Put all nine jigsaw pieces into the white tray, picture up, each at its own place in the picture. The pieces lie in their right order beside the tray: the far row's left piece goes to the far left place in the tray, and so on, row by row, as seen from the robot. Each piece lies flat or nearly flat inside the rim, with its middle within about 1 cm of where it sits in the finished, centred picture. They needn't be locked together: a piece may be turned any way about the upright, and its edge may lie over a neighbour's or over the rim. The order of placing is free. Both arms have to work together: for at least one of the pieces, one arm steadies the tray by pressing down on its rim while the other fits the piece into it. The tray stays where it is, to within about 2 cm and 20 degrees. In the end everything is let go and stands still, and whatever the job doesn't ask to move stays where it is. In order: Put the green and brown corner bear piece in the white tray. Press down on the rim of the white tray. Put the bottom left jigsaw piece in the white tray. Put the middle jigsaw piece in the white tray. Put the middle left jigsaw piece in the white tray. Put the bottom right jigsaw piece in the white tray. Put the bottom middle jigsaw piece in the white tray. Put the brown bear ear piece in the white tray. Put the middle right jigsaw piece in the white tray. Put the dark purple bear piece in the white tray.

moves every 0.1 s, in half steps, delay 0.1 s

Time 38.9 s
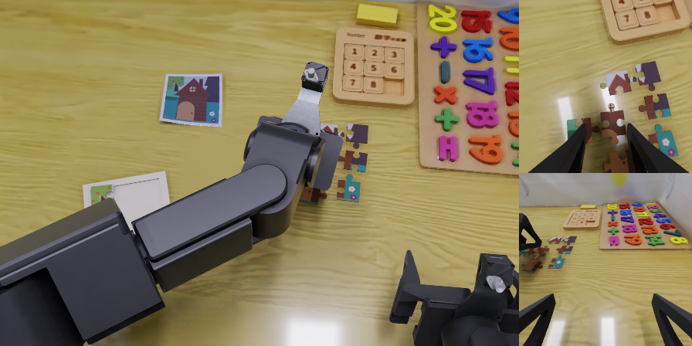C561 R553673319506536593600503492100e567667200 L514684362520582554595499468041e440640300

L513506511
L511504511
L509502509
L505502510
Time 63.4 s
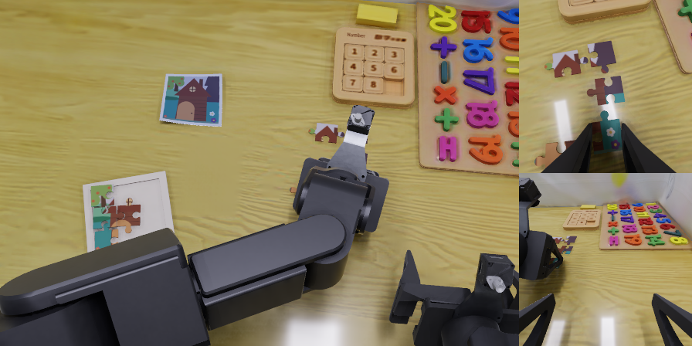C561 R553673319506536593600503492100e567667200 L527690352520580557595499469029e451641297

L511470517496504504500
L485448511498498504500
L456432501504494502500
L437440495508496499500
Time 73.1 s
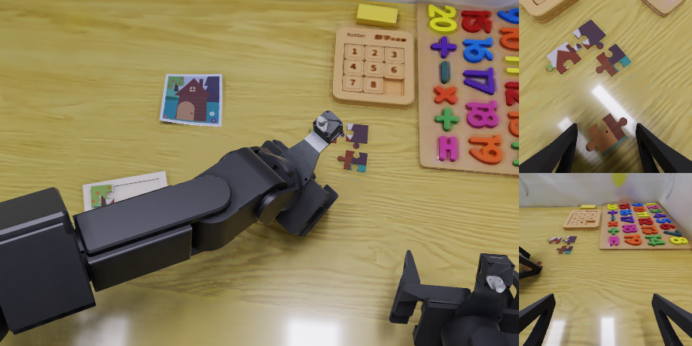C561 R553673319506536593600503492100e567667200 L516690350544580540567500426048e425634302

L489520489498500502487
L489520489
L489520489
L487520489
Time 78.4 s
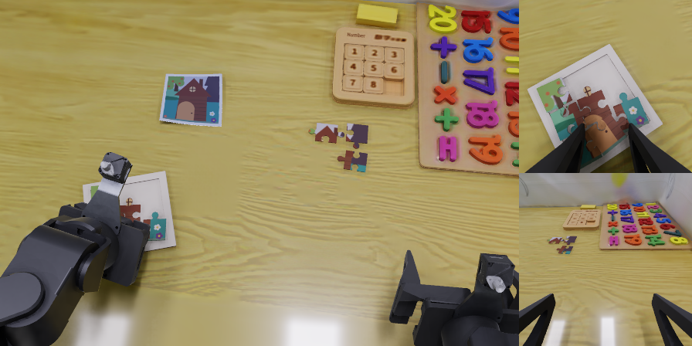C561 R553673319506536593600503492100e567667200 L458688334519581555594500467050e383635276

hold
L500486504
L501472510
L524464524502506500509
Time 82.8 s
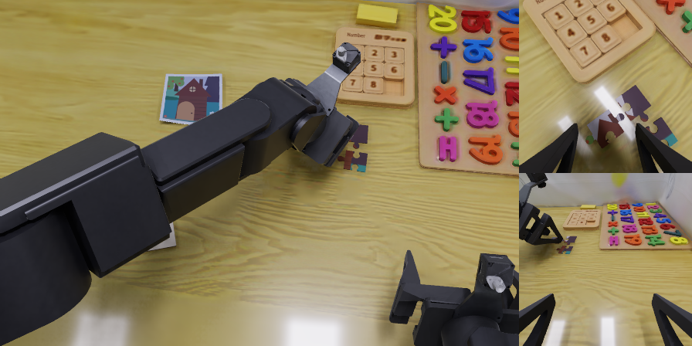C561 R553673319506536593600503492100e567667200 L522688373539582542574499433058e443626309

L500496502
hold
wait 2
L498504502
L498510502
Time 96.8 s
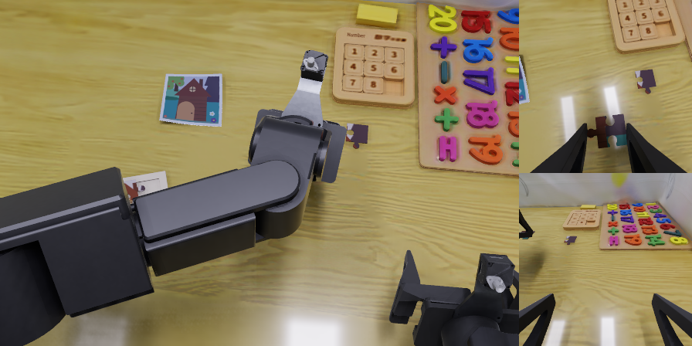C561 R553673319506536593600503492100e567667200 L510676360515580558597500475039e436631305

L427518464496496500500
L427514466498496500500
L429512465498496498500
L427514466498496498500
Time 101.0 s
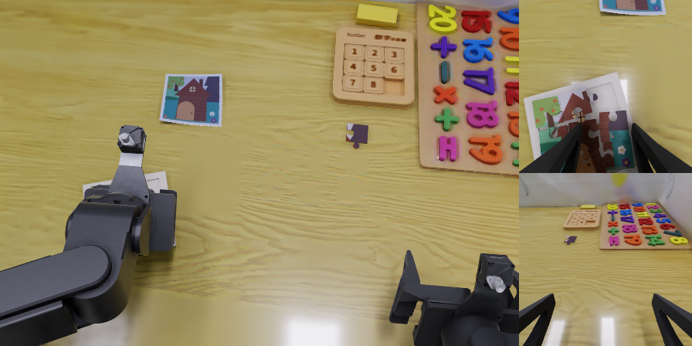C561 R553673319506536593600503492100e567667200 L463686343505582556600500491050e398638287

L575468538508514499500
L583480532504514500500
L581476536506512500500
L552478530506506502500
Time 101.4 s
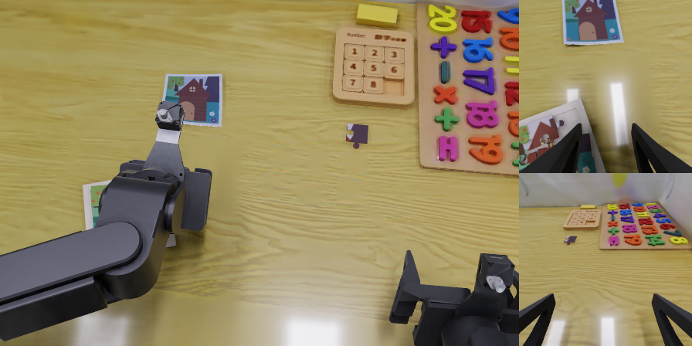C561 R553673319506536593600503492100e567667200 L477682349511581558598498483050e405636293

L554486528504508502500
L564494529504510502500
L577492536506510502500
L560488525504508500500
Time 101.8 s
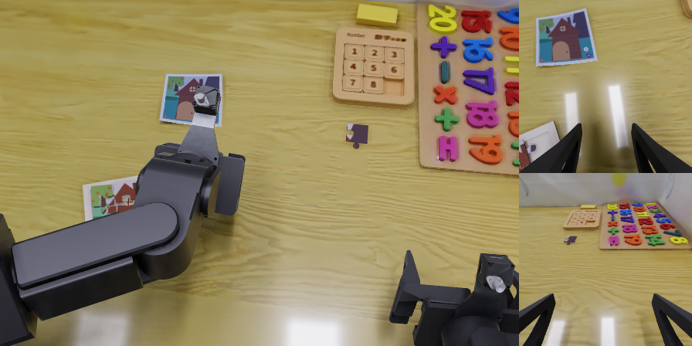C561 R553673319506536593600503492100e567667200 L488682354514580558597499478050e414636297

L552490526504508500500
L559492534506510502500
L575490538504510502500
L562484525504508500500
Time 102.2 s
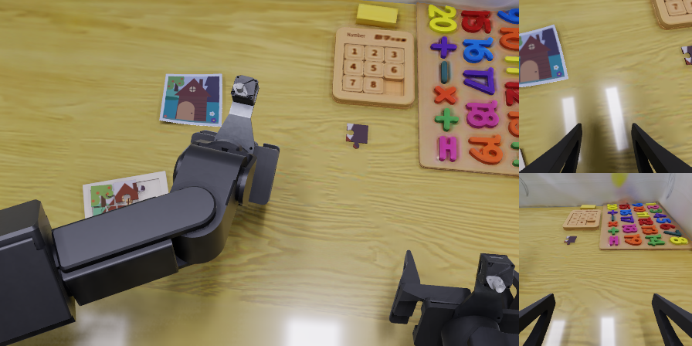C561 R553673319506536593600503492100e567667200 L499682358518579558596498472050e422635300

L554486528506506502500
L557494532504508502500
L575490536504510502500
L558482528506508500500
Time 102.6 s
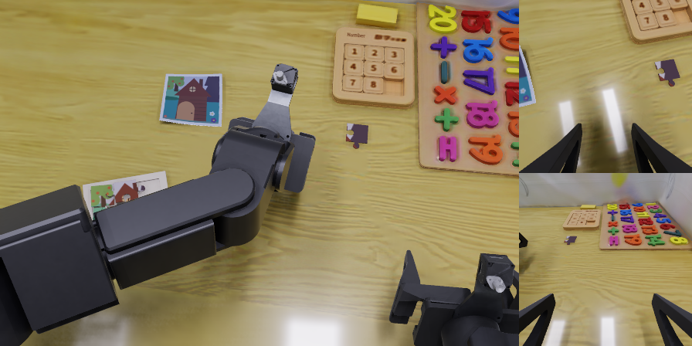C561 R553673319506536593600503492100e567667200 L510683362522579558594498467050e432634303

L552486530504506502500
L555492534504506502500
L571486539506508502500
L558482526504508500500
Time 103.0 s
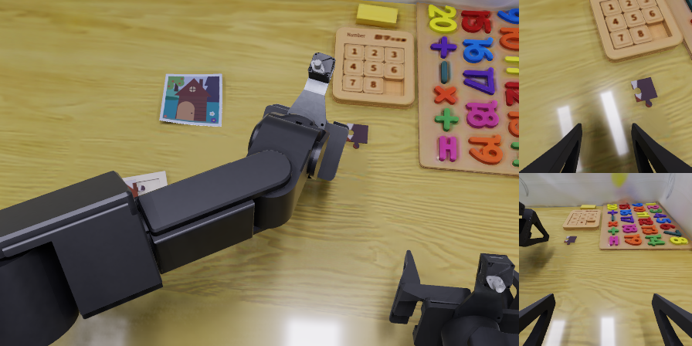C561 R553673319506536593600503492100e567667200 L521683367525578558592499462050e442632305

L542492527504506502500
L530502528506506502500
L532504526504506502500
L533494515504506500500
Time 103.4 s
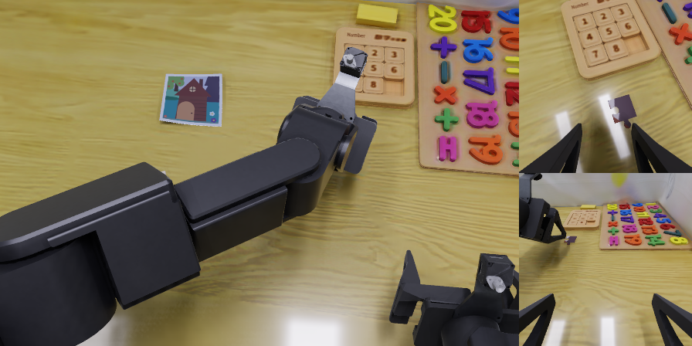C561 R553673319506536593600503492100e567667200 L527686370528577557590499457050e450630305

L523490518
L519492519
L519494517
L521490512
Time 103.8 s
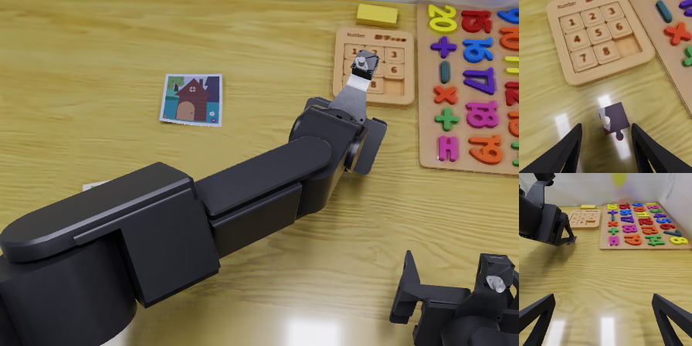C561 R553673319506536593600503492100e567667200 L530688371528577558590500457050e455630305

L519486513
L515488513
L513490513
L513490511
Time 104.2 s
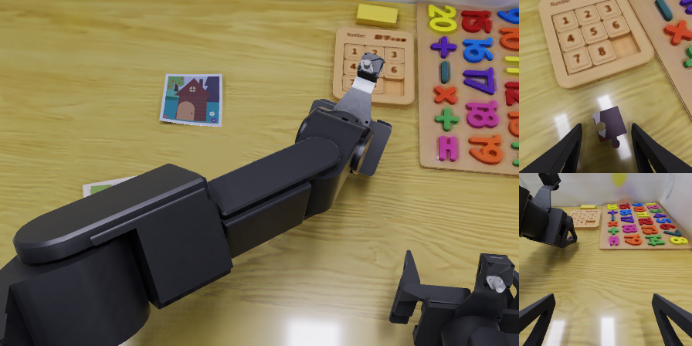C561 R553673319506536593600503492100e567667200 L531690372528577558590500457050e457629305

L513486509
L513484507
L513482507
L513482507
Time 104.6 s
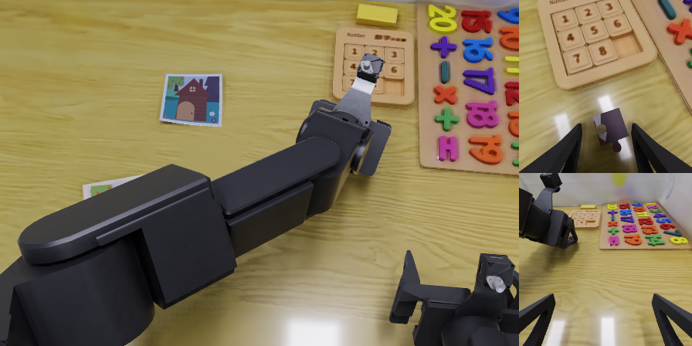C561 R553673319506536593600503492100e567667200 L532690372528577558590500457050e458629305

L512482505
L510482505
L510482505
L508486503
L506494502
hold
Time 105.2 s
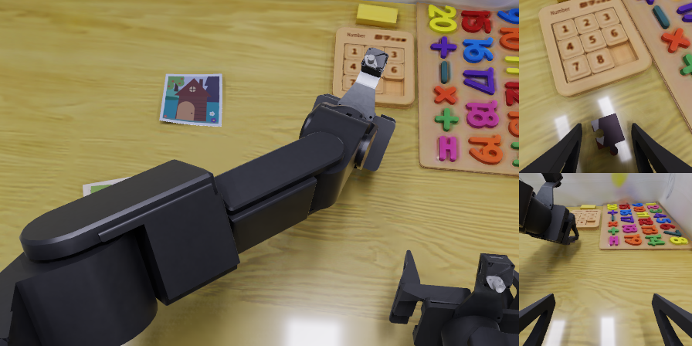C561 R553673319506536593600503492100e567667200 L533688373528576559590500457050e459628305

hold
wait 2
L498506500
L496510500
L496516498
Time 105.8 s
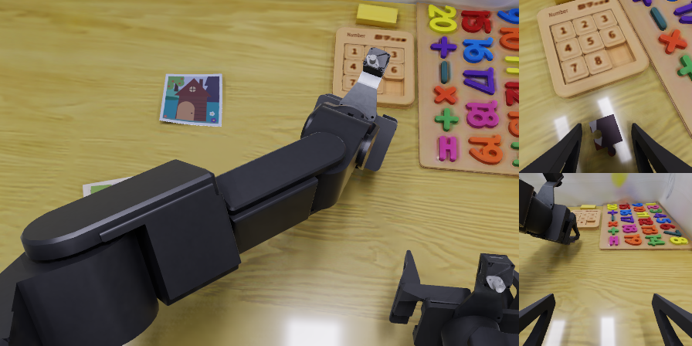C561 R553673319506536593600503492100e567667200 L533688373529576559590500456050e459628305

L498520496
L498524494
L497524492
L493524490
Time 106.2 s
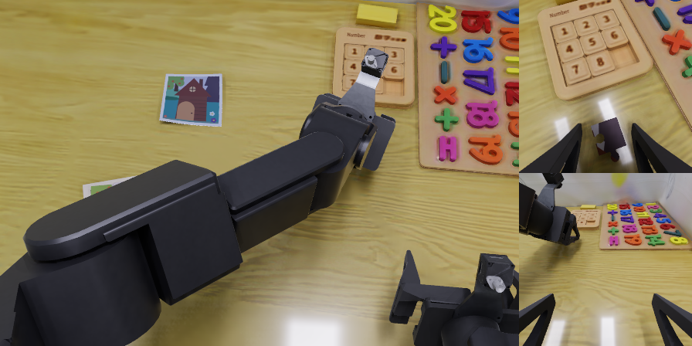C561 R553673319506536593600503492100e567667200 L533689374529575560590500456050e460628305

L491528487
L489532483
L488536481
L487530485496498502473
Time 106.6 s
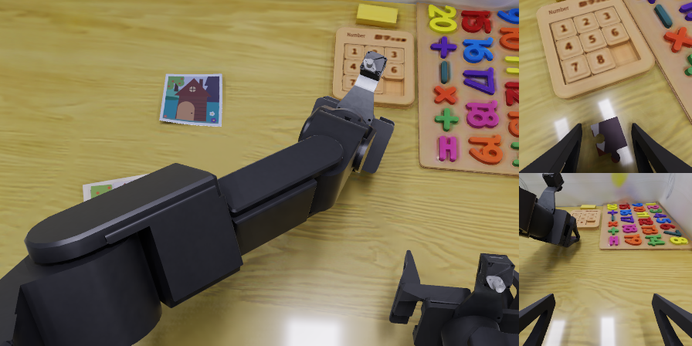C561 R553673319506536593600503492100e567667200 L533690374529574560590500456050e460629304

L487530485496498502473
L491528485496500502485
L491528485496500502494e496502498
L489528485496500502494e496502500
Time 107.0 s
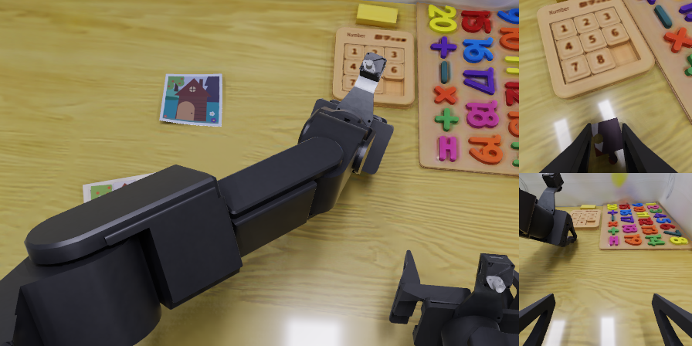C561 R553673319506536593600503492100e567667200 L533690374530574561591498458030e460629304

L487528487496502506493
L494496506496500504490
L504464524
L479444518500492502504
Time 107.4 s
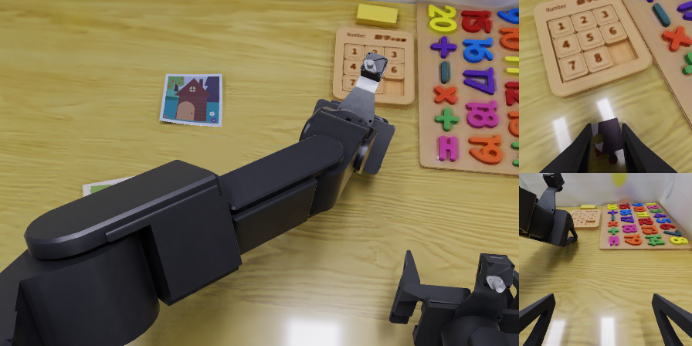C561 R553673319506536593600503492100e567667200 L533690374528577558590499457030e458627306

L456432503502488500500
L445448484504494498500
L438464481506494498500
L442476470504496498500
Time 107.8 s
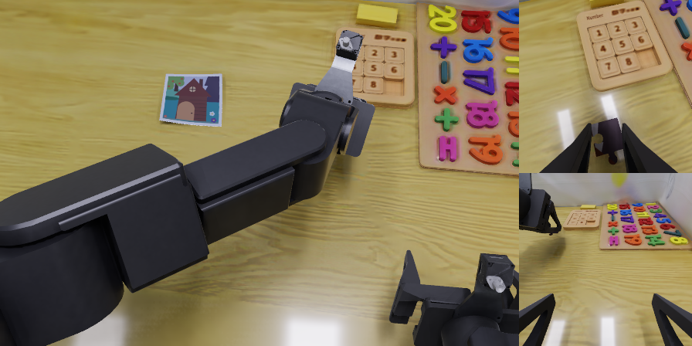C561 R553673319506536593600503492100e567667200 L520680374521576561594500467030e449626308

L470488470
L465504469500500498500
L449506466500496500500
L431508463500494500500
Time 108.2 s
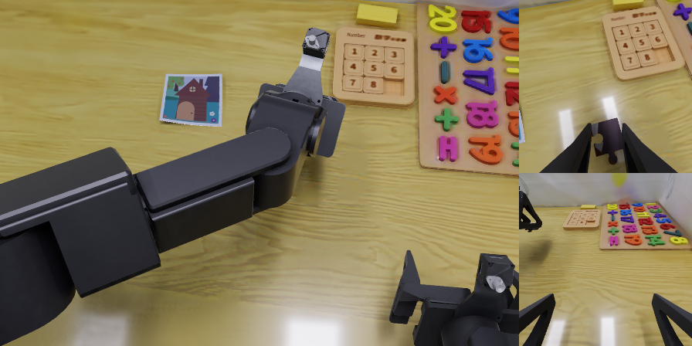C561 R553673319506536593600503492100e567667200 L512677370520576562595499470030e438628307

L450510476
L460508471500498500500
L453502468500496500500
L433506463500496500500
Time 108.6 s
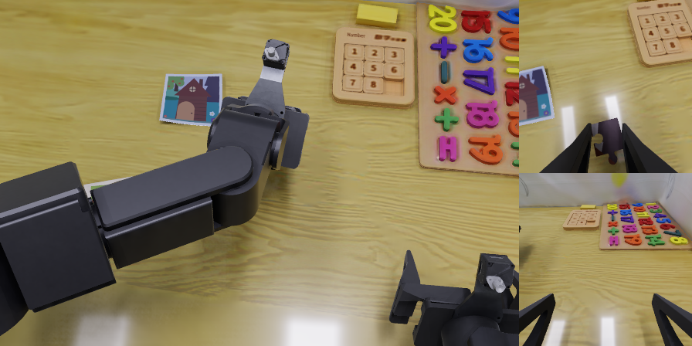C561 R553673319506536593600503492100e567667200 L501677366518576563597499474030e427630305

L446510476
L454508474498496500500
L453502470500494500500
L435504465500494500500
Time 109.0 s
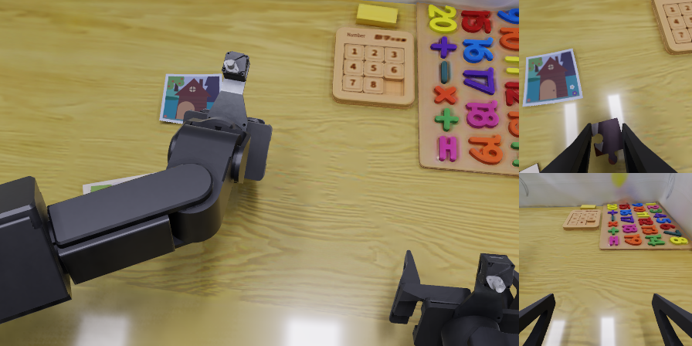C561 R553673319506536593600503492100e567667200 L490677362514575564598500479030e418631302

L448510474
L452506474500496500500
L450498472502494498500
L431502467500492498500
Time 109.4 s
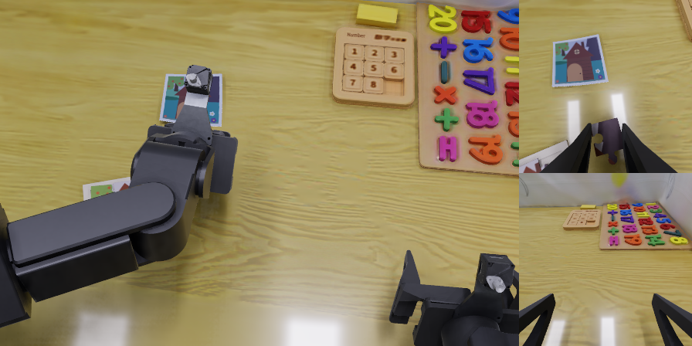C561 R553673319506536593600503492100e567667200 L479678358511576564599500483030e409632298

L446506478500494500500
L462510481500494500500
L471514482500492498500
L464520481500492498500
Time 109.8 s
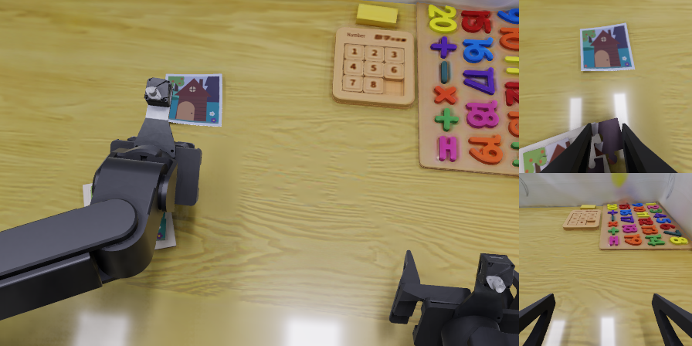C561 R553673319506536593600503492100e567667200 L470680355508576565599500488030e402633294

L463524483500490500500
L473520486500490500500
L483516487500494500500
L487512491
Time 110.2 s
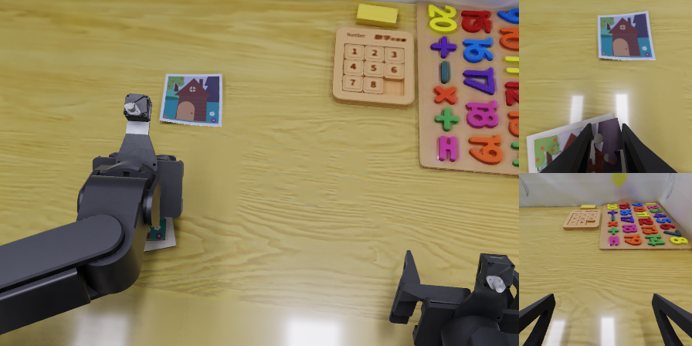C561 R553673319506536593600503492100e567667200 L464684352504576565600500494030e399635291

L487512493
L488514495
L489518493
L489516493
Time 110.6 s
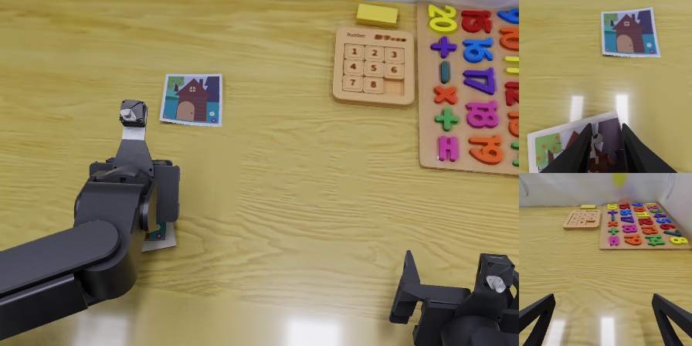C561 R553673319506536593600503492100e567667200 L463685352504575566600500494030e399636289

L490516495
L490518497
L490514497
L494512494
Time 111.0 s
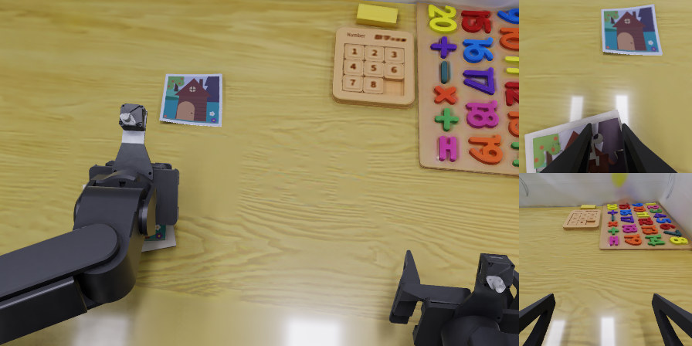C561 R553673319506536593600503492100e567667200 L463686352504575566600500494030e399637289

L496508496
L494508496
L496508496
L496508496
L496506496
L496504496
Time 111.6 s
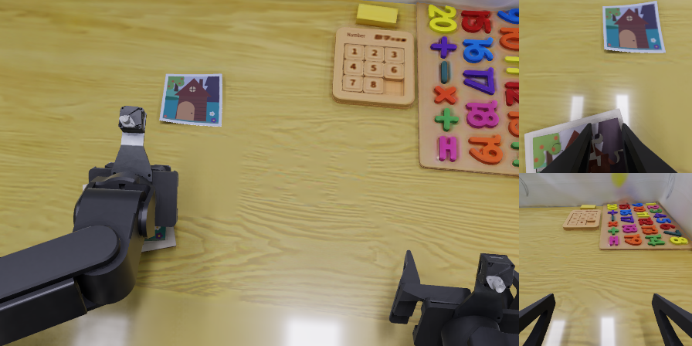C561 R553673319506536593600503492100e567667200 L463687352504575566600500494030e399637288

hold
hold
hold
hold
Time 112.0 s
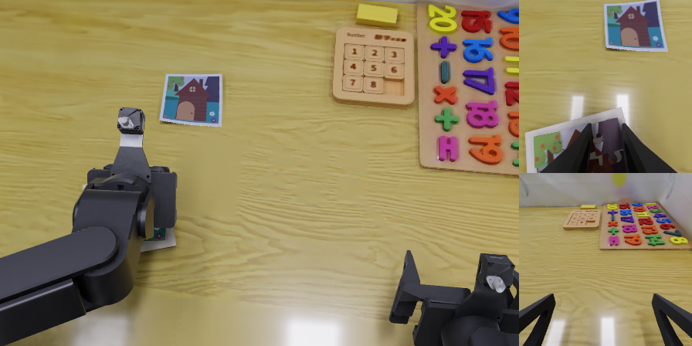C561 R553673319506536593600503492100e567667200 L462687351503576565600500495030e398637288

hold
L500500500498498500514
L500500500498498500511
L504498502500500500507
L504498502
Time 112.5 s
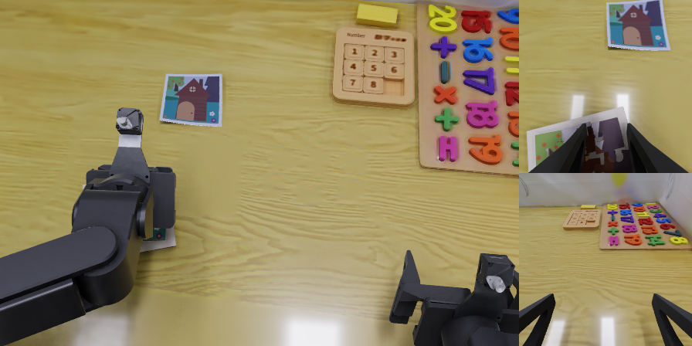C561 R553673319506536593600503492100e567667200 L462687351503576565600500496040e398637288

L504484506
L505468512
L511450513
L517432515506502500500
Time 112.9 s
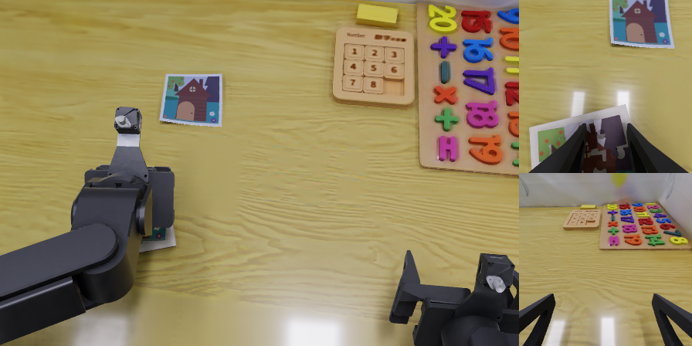C561 R553673319506536593600503492100e567667200 L461685352501578563600500498040e398636289

L520446478504514500540
L518464452502522500540
L510480443498520502540
L508484469500512502525
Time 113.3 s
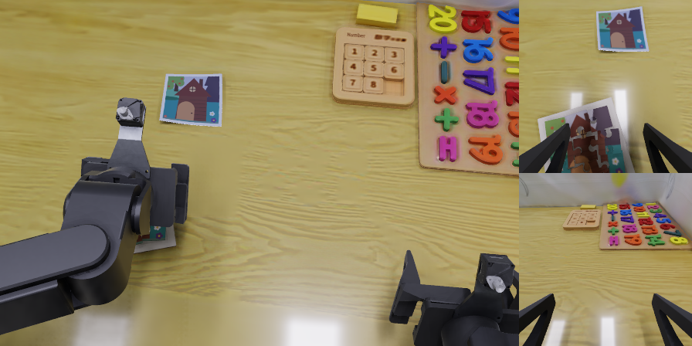C561 R553673319506536593600503492100e567667200 L464678345507578562599500488085e396632291

L512486473500512500514
L508484475502510500500
L504484476502510502500
L506486479500510502500
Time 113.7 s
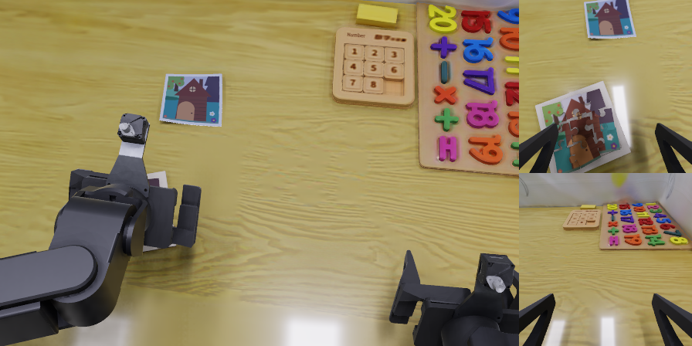C561 R553673319506536593600503492100e567667200 L466677339511579560598499482098e393631290

L505486484502508500500
L503482492504506500500
L503486490502506502500
L503488490502506502500
